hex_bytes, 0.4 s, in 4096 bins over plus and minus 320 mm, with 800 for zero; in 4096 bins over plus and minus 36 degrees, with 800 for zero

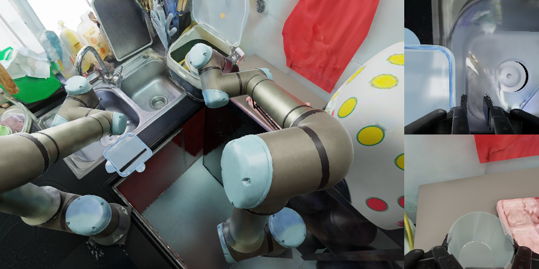R 182 730 664, 60 72 35, 49 0 -87, 70. L -412 914 516, 0 100 0, -71 0 71, 24. Camera 970, 1 88 48, 100 -1 0

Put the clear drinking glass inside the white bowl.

83A8017AB7F87F67F6A8C800800800800800800B8E
